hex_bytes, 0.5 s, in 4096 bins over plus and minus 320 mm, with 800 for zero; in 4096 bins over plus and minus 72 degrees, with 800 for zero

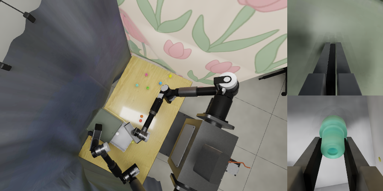R -103 1233 -155, -21 97 -15, 59 0 -81, 18. L -338 1130 -112, -24 91 35, 28 -28 92, 0. Camera 1359, 0 99 12, 100 0 0

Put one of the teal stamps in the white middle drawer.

8117FD84580380A7FDA02800800800800800800FEE
